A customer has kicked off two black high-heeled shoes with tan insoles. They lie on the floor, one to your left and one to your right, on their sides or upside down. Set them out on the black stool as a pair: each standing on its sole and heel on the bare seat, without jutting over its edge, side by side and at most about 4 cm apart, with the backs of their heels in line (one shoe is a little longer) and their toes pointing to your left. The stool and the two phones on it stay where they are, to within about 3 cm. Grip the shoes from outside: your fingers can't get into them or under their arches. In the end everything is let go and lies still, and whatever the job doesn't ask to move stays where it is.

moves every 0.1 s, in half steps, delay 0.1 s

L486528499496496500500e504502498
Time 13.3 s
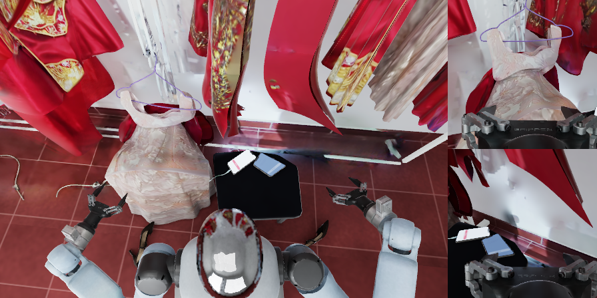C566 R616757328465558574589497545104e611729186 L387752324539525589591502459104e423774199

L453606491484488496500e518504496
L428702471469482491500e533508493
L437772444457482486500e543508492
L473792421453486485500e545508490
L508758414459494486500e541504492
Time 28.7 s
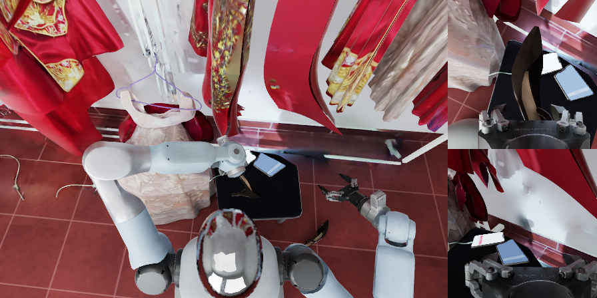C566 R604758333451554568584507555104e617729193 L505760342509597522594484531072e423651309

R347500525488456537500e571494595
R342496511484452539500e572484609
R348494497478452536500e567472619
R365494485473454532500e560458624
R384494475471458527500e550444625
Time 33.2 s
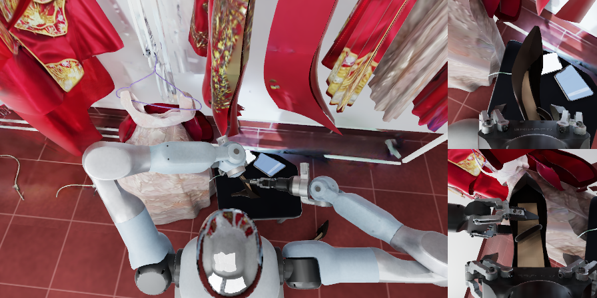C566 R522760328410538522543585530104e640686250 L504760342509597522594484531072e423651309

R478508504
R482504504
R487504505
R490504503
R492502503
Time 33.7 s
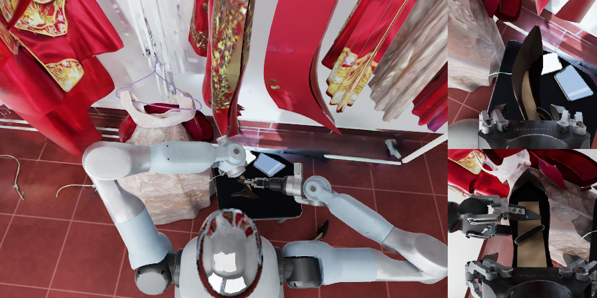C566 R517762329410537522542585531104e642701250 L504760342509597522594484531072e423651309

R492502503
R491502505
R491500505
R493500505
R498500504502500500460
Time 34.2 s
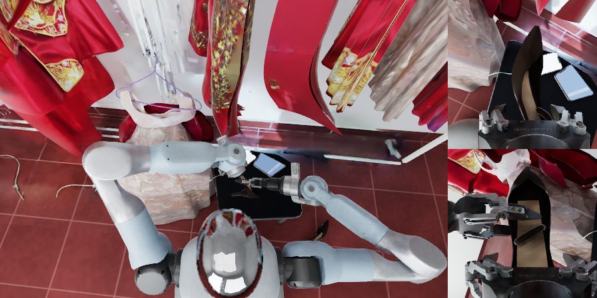C566 R515763329410537522542585531104e642710250 L504760342509597522594484531072e423651309

R500498502502500500460
R502498502500500500460
R502500500500500500460
R498498500500500502460
R498496500500500502460
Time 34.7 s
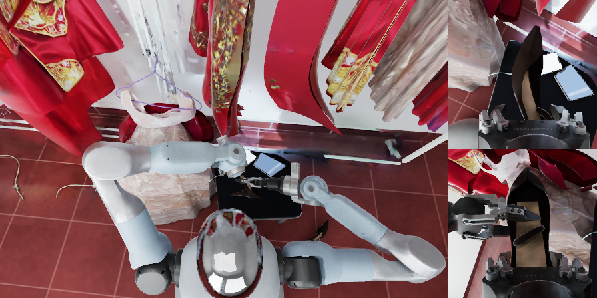C566 R515764330410537522543585532064e642712250 L504760342509597522594484531072e422651309

R500496500500500502460
hold
hold
hold
hold
L500500502500500500533
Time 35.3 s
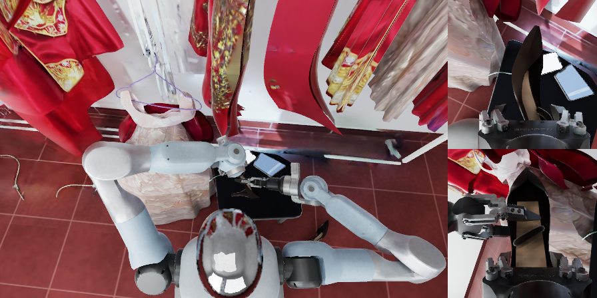C566 R515764330410537522542585532064e642711250 L504760342509597522594484531072e422651309

L500500502500500500533
L500500500500498500528
R500504500 L500500500500498500510
R500504500
hold
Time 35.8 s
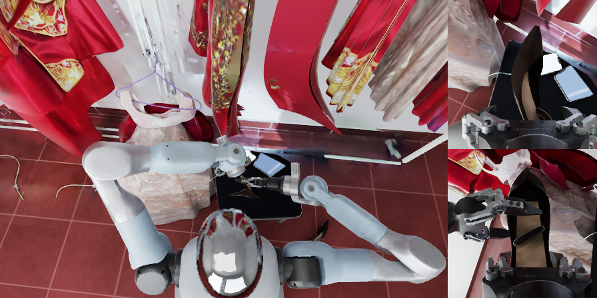C566 R514763330409536522542585531064e642711250 L505760342509597522594484531103e422651309

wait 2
L499468492
L495436485
L499416486
L499418486e486460452
L499418486e489460451
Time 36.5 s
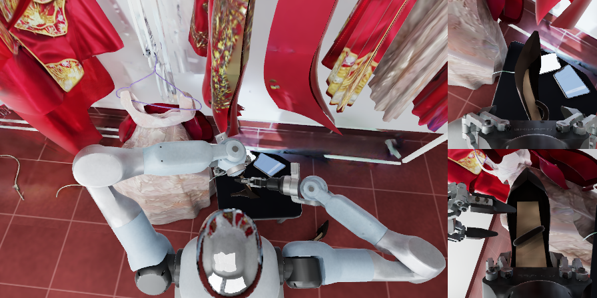C566 R514763330409536522542585532064e642712250 L504748339509597521594485532103e420647304

L495416489
L498450496
L502482500
hold
hold
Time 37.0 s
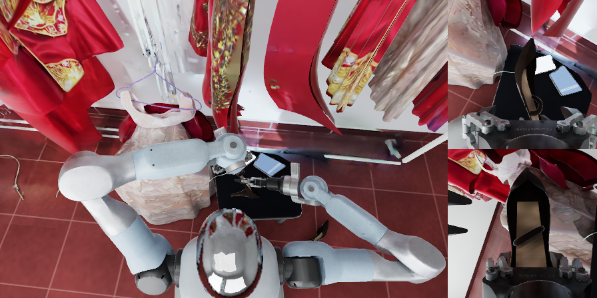C566 R514763330409536522542585532064e642710250 L503736337509597522593484532103e418641297

R510510505503500494490e500490500
R535536515510502481490e502464500
R566564528519502466490e502428504
R583580530525498454490e496404516
R584580526529490451490e489386535
R565570514529480453490e481392552
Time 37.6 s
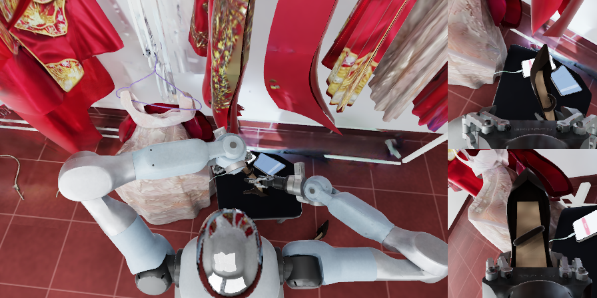C566 R529776336422556529562564545064e641697252 L503735337509597522593484532103e418641297

R544556504526474460490e477412556
R524538500521474470490e475434554
R510524499512482481490e482462538
R502510500503492492490e492486517
hold
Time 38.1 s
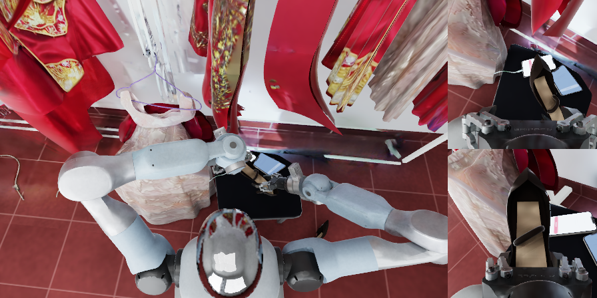C566 R537785338434570528565535567064e636678263 L503735337509597522593484532103e418641297

R504500502
hold
R504500502
hold
hold
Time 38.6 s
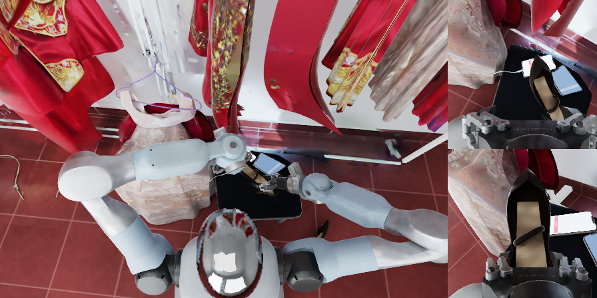C566 R538785338434570527565535567064e636677265 L503735337509597522593484532103e418641297

hold
R510508505502496496490e495492508
R533528513508486483490e483470531
R560550522513472467490e464444561
R574564527514456457490e441430589
R576574527513442453490e421434613
R566576522511432453490e406448624
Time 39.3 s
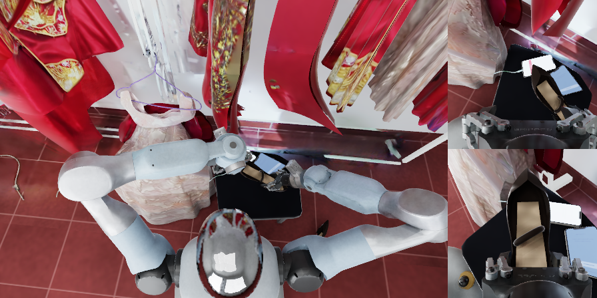C566 R550795343448584518550512586064e626667278 L503735337509597522593484532103e418641297

R553574515504428456490e398466623
R535566509500432462490e401486611
R521552508499444472490e417500586
R508532505497466486490e449506553
R502514504499488494490e480506522
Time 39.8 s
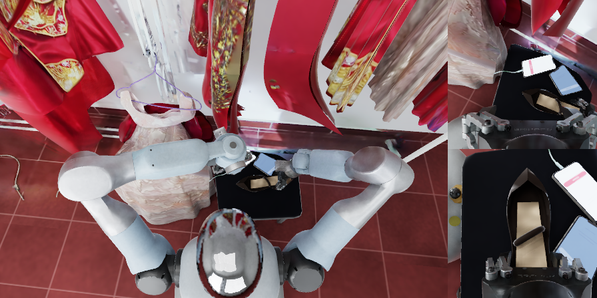C566 R558810347474596497495502600064e604660305 L503735337509597522593484532103e418641297

R500504504
hold
hold
hold
R500514500
R502526500
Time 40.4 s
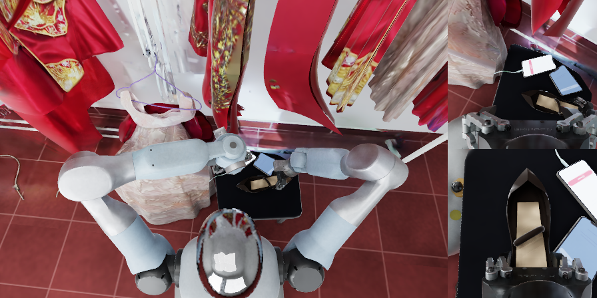C566 R558812347476597496492502600064e602661307 L503735337509597522593484532103e418641297

R502526498
R500520502500500502490
R498516502
R500514502
R500510502
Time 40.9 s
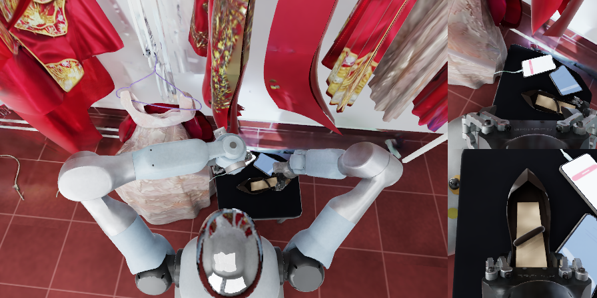C566 R558817347475597496492502600064e602665310 L503735337509597522593484532103e418641297

R500508502
R500508502
R500510500
R500510502500500502490
R498506502
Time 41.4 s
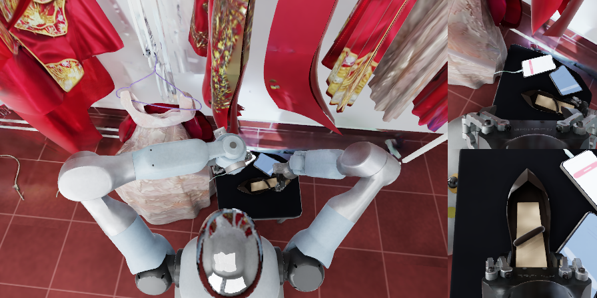C566 R558819347475597496492502600064e602666311 L503735337509597522593484532103e418641297

R500502502500502502540
R500500500500500500540
R500500500500500500535
R500500498500500500517
hold
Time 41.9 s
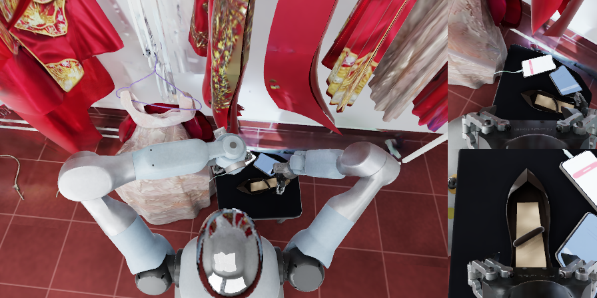C566 R558820347474597496492502600101e602667311 L503735337509597522593484532103e418641297

hold
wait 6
R504476500
R506452501
R506440503
R506440501
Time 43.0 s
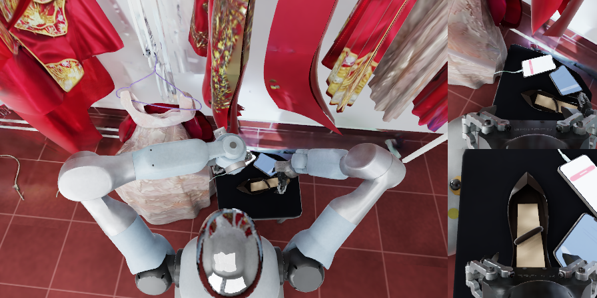C566 R559814347474597496492502600103e603663308 L503735337509597522593484532103e418641297

R504464500
R500488500
R500500496
hold
hold
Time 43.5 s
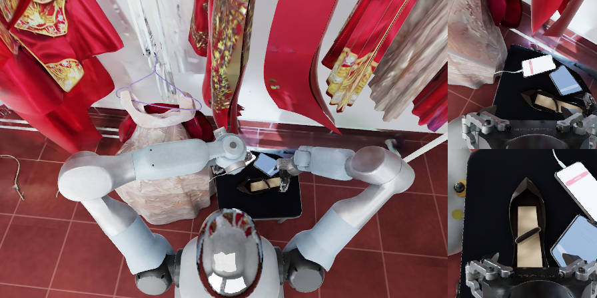C566 R560807347474597496492502600103e605658302 L503735337509597522593484532103e418641297

hold
R508494503500508504500e511500489
R527476511499528514500e538498459
R548456523499552528500e570500424
R559440534502570542500e591510392
R556434540505578557500e598530375
R548432545508578565500e595554372
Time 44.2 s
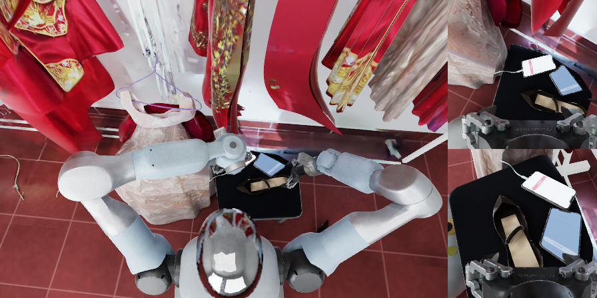C566 R570798351451586511533507594103e619661286 L503735337509597522593484532103e418641297

R542436546508570567500e582572381
R530446545510558561500e564578404
R524462539509544549500e543570430
R512478521505526531500e524546460
R509492511503510510500e508518485
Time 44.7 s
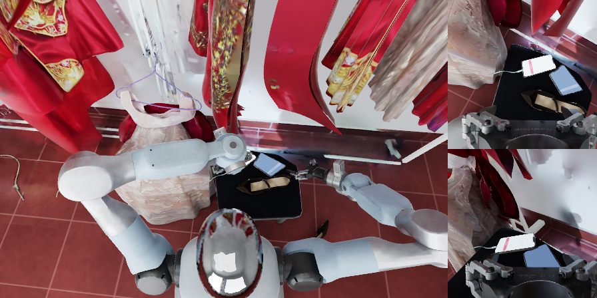C566 R578786359429550549568531567103e636676262 L503735337509597522593484532103e418641297

R502496504
hold
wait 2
R522512506498508500500e502508496
R579550518494526499500e511534485
R655608521484550498500e521570470
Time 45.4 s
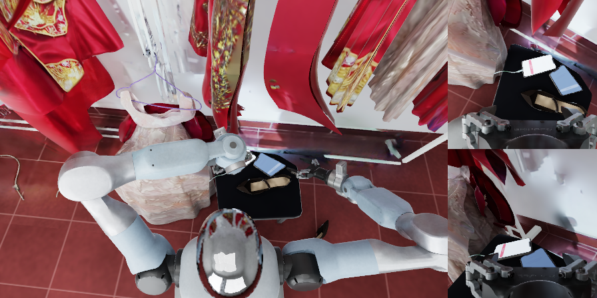C566 R582788361431548555572532562103e638681259 L503735337509597522593484532103e418641297

R713674498474570498500e524602458
R738732451466580497500e520628456
R643654450476546498500e508582475
R627678412470544497500e500590476
R651758354454564496500e491634469
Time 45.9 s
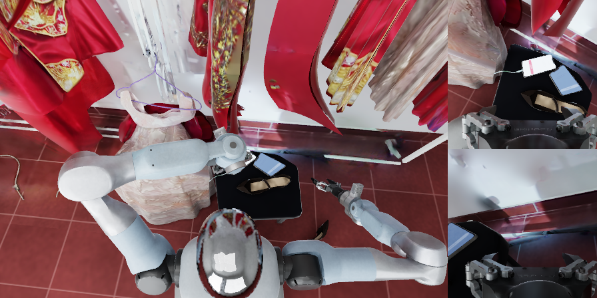C566 R627830352467564570592539508103e641705250 L503735337509597522593484532103e418641297

R590704362462542498500e492598479
R552684354462534496500e481594486
R550728310450544493500e467626487
R506674336462526500500e473592489
R495632359466518497500e470576497
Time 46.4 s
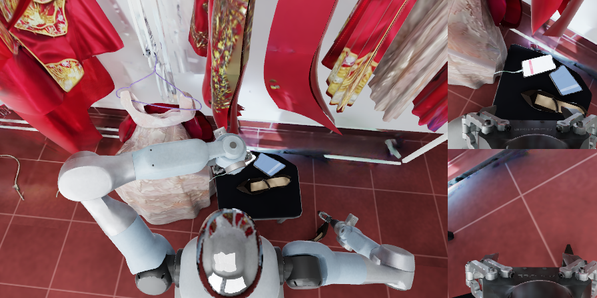C566 R643887308493588547585530457103e637734245 L503735337509597522593484532103e418641297

R501642347461522492500e460588502
R454642331460514500500e454590500
R479574406478506498500e472550501
R511522473492504495500e492516503
R508504497
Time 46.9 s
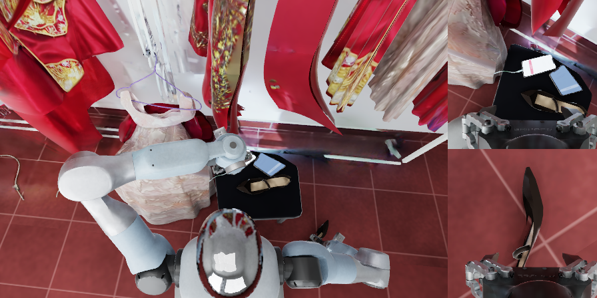C566 R638913277499597522580514441103e629751245 L503735337509597522593484532103e418641297

R504500502
hold
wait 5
R503512506
R505524513
R506530517502500502500
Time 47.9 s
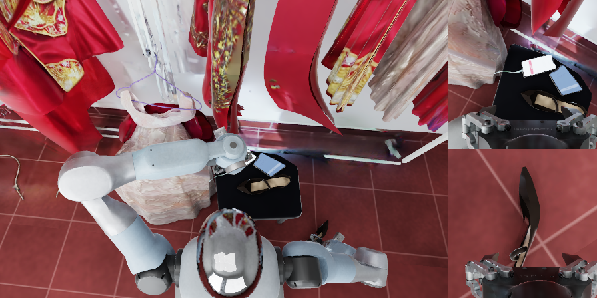C566 R639915277500598522579513441103e627753246 L503735337509597522593484532103e418641297

R510530517
R513536513
R509542513
R507542509
R513538507
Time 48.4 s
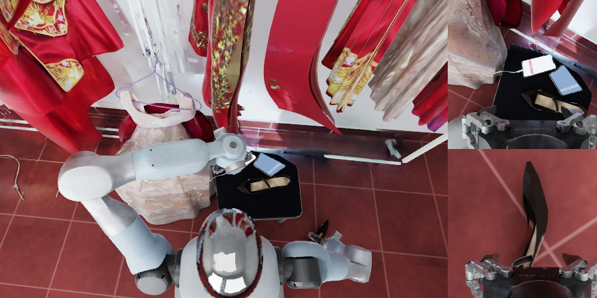C566 R638925281498597522579515441103e619764249 L503735337509597522593484532103e418641297

R513528507
R512520505
R512510503500500498460
R508502501500500498460
R504498500500498500460
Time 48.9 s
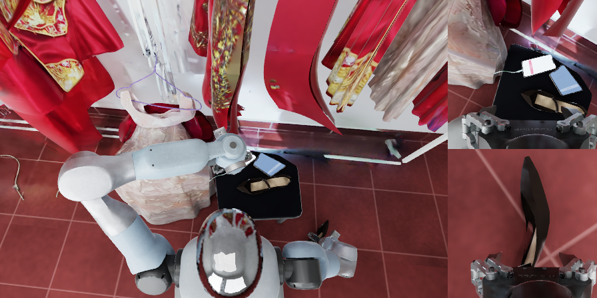C566 R640931282499597522579514441084e611772252 L503735337509597522593484532103e418641297

R500498500500498500460
R500500500502500500460
R500500502502500500460
R502500500500500500460
R498480498
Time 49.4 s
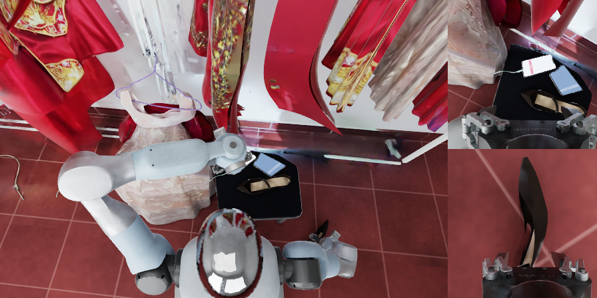C566 R640930282499597523580514441071e613770252 L503735337509597522593484532103e418641297

R494460497
R488442499
R474434500
R474460501
R480488504
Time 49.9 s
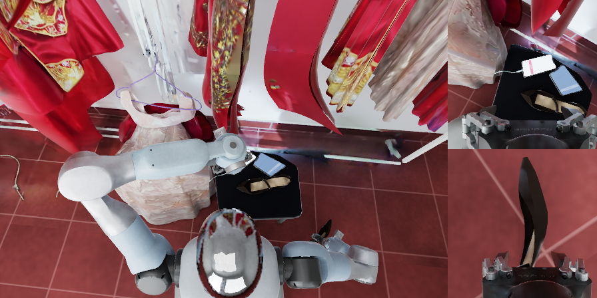C566 R640919281500598522580513441071e624759248 L503735337509597522593484532103e418641297

R488500503
hold
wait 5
R505492507502500500490e504494498
R518466522508498505490e519474494
R534428545513494511490e535446491
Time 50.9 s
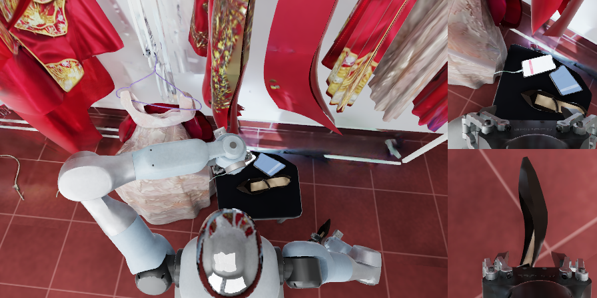C566 R638917282498597524580516442071e626754247 L503735337509597522593484532103e418641297

R548388569519490514490e547420490
R545350595524486518490e553396493
R525316611526478523490e553376497
R504284625526470523490e546360506
R472262628526464525490e534350517
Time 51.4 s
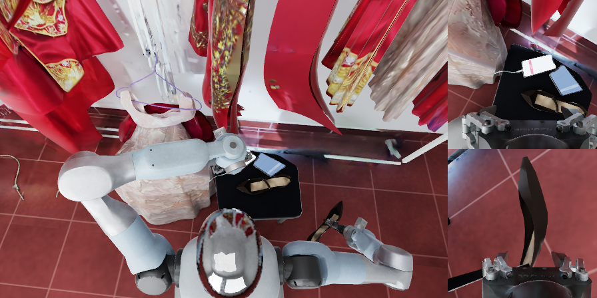C566 R649880305478589540582539459071e637730246 L503735337509597522593484532103e418641297

R430252620523456528490e521346530
R392258598515450528490e506350541
R366272574509448527490e492358545
R347298546503448526490e481372556
R348338514496450524490e473394556
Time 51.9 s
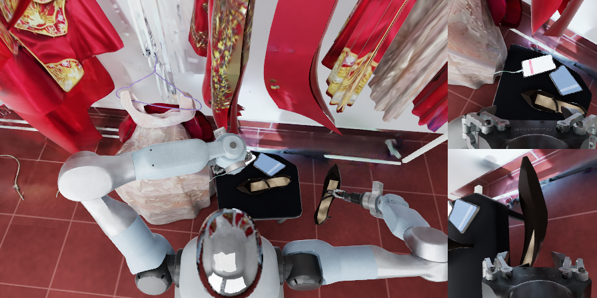C566 R627819332441573535578563501071e640692254 L503735337509597522593484532103e418641297

R366374495492458519490e471418547
R398410490493470513490e474440538
R439450488495482508490e484466523
R475484492498492504490e495490510
R492498495
